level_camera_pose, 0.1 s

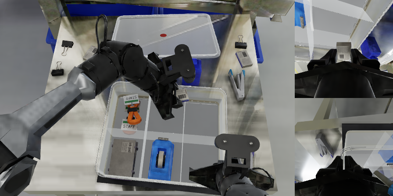R 139 639 181, 6 83 56, -99 0 11, 3. L 34 603 343, 46 87 15, -19 -7 98, 29. Camera 705, -5 87 49, 100 5 0
R535660295506583556401500511003 L508651336546587515481493598029

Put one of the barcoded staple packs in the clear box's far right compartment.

R535660295506583556401500511000 L525649329550587501508494600018
